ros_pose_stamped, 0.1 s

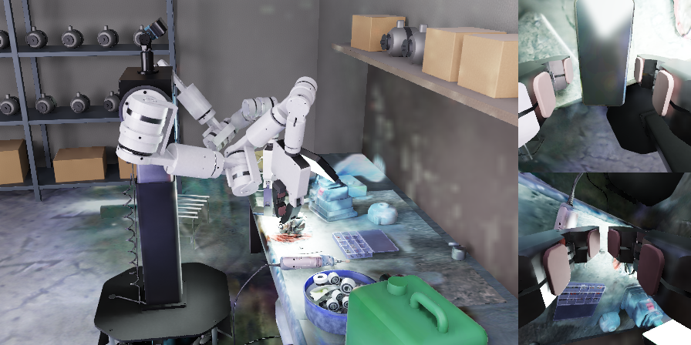R 431 -276 174, -1 36 -93, -34 88 34, 23. L 457 147 21, 0 1 -100, -38 -93 -1, 101. Camera 134 -1829 914, 13 93 -34, 99 -14 0
right_pose: {position: {x: 0.4312, y: -0.2761, z: 0.1741}, orientation: {x: -0.173, y: 0.968, z: 0.179, w: 0.024}}
right_gripper: {position: 0.0226}
left_pose: {position: {x: 0.4570, y: 0.1471, z: 0.0209}, orientation: {x: -0.981, y: 0.192, z: 0.002, w: 0.003}}
left_gripper: {position: 0.1007}

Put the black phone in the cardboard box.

right_pose: {position: {x: 0.4310, y: -0.2759, z: 0.1739}, orientation: {x: -0.173, y: 0.968, z: 0.179, w: 0.024}}
right_gripper: {position: 0.0247}
left_pose: {position: {x: 0.4568, y: 0.1464, z: 0.0193}, orientation: {x: -0.981, y: 0.196, z: 0.002, w: 0.003}}
left_gripper: {position: 0.1015}
